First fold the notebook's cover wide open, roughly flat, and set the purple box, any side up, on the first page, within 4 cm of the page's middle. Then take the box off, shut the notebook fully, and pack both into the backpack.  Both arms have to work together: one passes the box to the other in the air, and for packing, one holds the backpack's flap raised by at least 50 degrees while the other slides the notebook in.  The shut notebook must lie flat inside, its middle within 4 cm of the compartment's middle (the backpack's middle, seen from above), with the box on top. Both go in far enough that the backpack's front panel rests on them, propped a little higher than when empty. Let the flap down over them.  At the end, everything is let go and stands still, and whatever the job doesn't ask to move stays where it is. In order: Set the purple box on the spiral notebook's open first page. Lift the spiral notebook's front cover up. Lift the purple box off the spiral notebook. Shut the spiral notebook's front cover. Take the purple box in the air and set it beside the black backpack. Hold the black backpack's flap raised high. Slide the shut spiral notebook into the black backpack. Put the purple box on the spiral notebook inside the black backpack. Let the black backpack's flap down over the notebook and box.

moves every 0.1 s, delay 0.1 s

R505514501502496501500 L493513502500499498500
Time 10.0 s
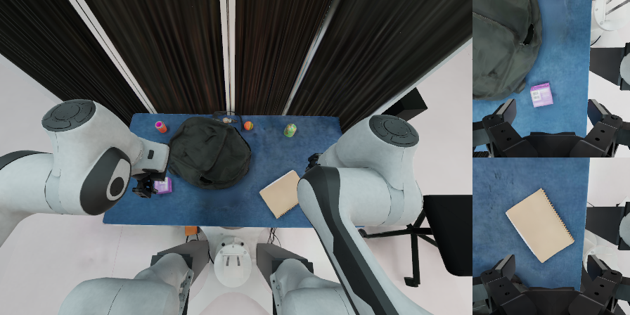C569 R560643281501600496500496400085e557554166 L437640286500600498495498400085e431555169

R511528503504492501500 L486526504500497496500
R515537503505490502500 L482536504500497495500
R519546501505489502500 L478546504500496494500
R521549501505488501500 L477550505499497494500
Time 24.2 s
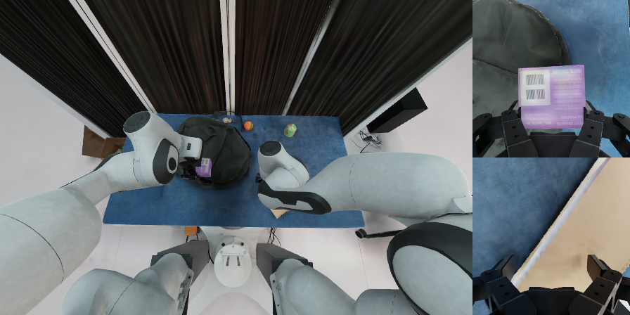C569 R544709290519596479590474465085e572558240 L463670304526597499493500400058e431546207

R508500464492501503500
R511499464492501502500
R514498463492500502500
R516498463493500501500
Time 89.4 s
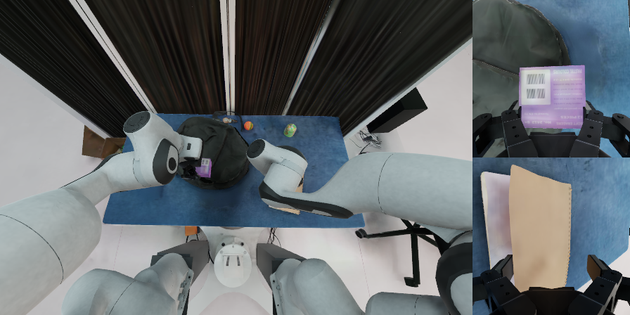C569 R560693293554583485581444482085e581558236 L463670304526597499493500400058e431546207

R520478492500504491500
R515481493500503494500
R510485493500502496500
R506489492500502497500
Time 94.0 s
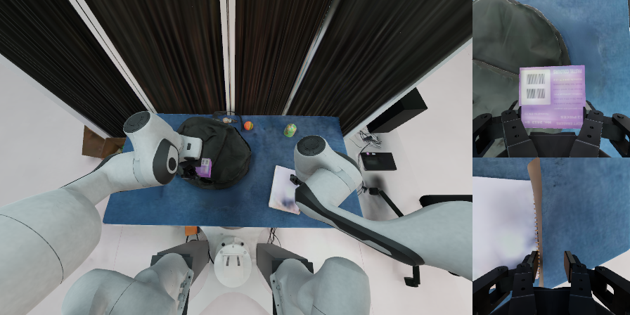C569 R577682288529595488592469476027e598557203 L463670304526597499493500400058e431546207

R521492498514500532500 L520501497500501500490
R520497499513500528500 L534502495
R518500500512500525500 L545503494
R515502501511500522500 L549504495
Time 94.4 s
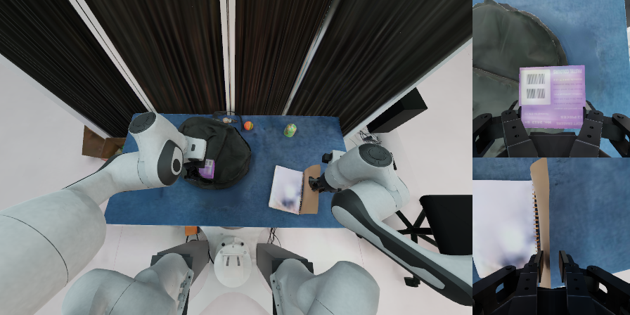C569 R585680285499600496597499474020e613571181 L468670303526597498491500400058e432546207

R513505502510500520500 L551505497500499500490
R513507502509500519500 L551507498
R515508502508500519500 L551508499
R511505504507500515500 L538508501
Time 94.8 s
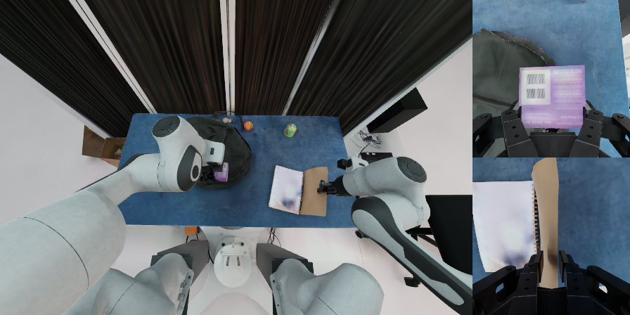C569 R591683283481598502595519475020e618582170 L482670300526597497489500401058e434546208

R511506505507501515508 L538508501
R510508504506501517508 L541508501500498499490
R512512503506501519507 L547507500
R509509504505501516500 L539507500
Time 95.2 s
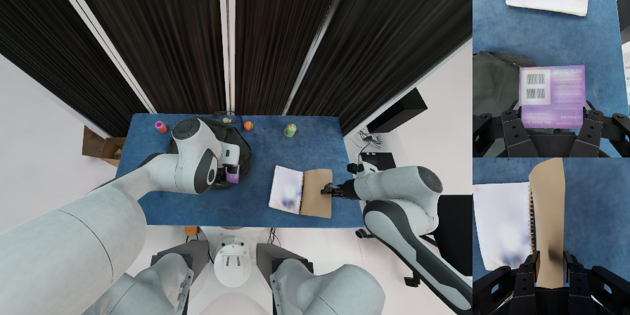C569 R596686282470595507592531476028e620589164 L493671299526597497488500401058e437547211

R509512504506501516506 L541507500
R507514503506500516506 L543507500
R508518502505500517506 L548507499500498500490
R505515503504500515500 L540507500
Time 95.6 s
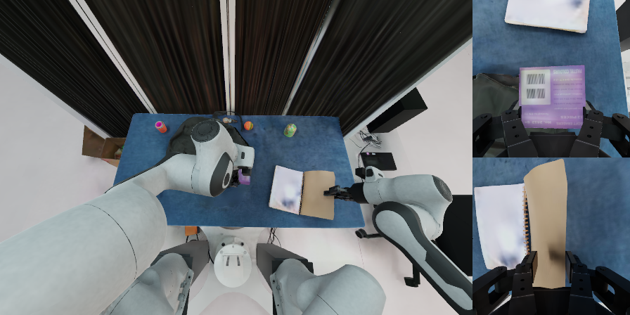C569 R601690281459591510588542477034e622596161 L504671298526597497487500401058e440547214

R503516504504500514506 L542507500
R501517504504500513506 L543508500
R501520503503499514505 L548508499
R499517504502499512500 L538507500
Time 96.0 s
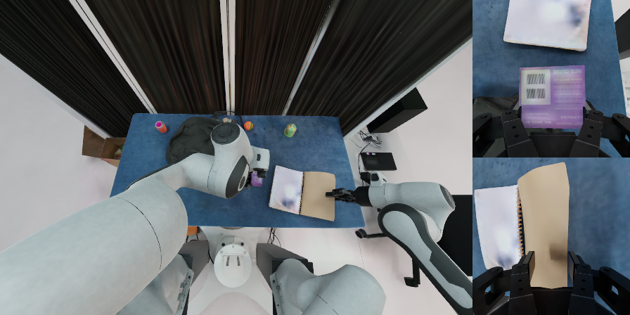C569 R604695280452586514583550478040e623602158 L516672296526596496487499401058e444548218

R498518504502499511500 L539511500501499501490
R496520505502499510500 L540515501
R495520505501498509500 L540516502
R495523506501498509505 L542523501
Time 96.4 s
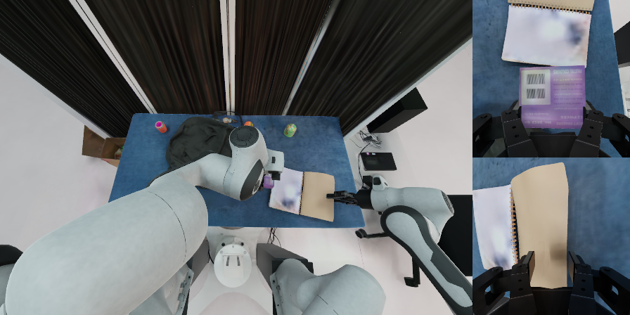C569 R607699279447583516580555478040e624606157 L527674294527596495487499401058e449550222

R495525507501498508505 L542529501
R494523508500498507500 L535528502
R493518509500498506500 L534532503
R492513510500498505500 L535534503
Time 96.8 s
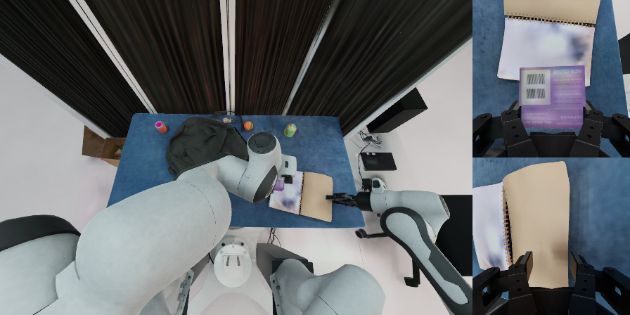C569 R608704279444581517578559478045e625609157 L539681293526596495486499401058e456553229

R491510509500498504500 L531529504
R491510508500498504500 L533531502
R491510508500498504500 L535533502
R491510508500498504500 L530527502
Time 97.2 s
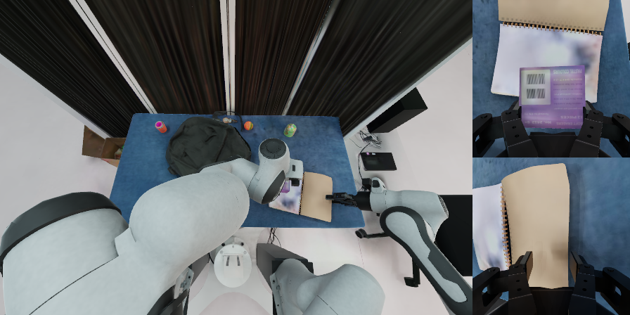C569 R608704279443581517578559479045e625610158 L546688293526596495487498401058e461557235

R491510508500498504500 L528528502
R491510508500498504500 L525528503
R491510508500498504500 L521527504
R491509507500498504500 L517527505503498500490
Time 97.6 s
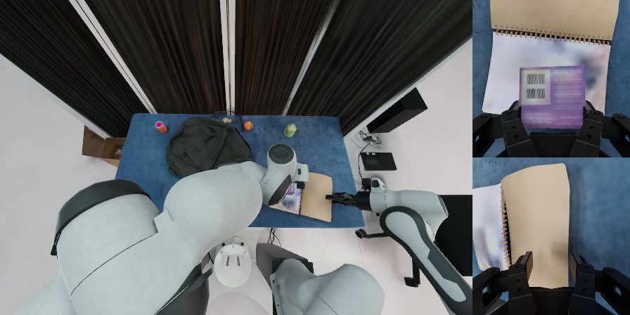C569 R608704279443580516578559479045e626611158 L553696292526596495487498401058e467562240

R493506507501499503500 L514525505503498500490
R495503506 L511523505
R498501503 L509518504
L509514504
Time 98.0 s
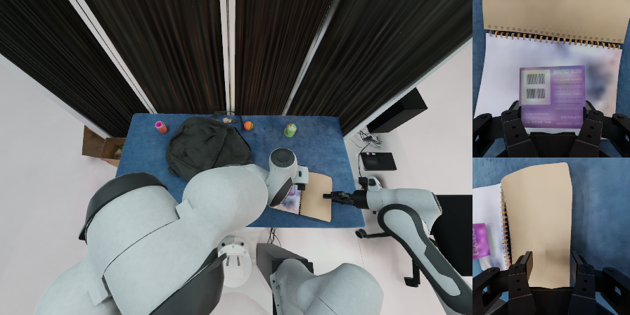C569 R606706281440578516576562480045e628614159 L555703292526596495487498401058e471566244

L508508504
L507505504
L506503504
L505503503
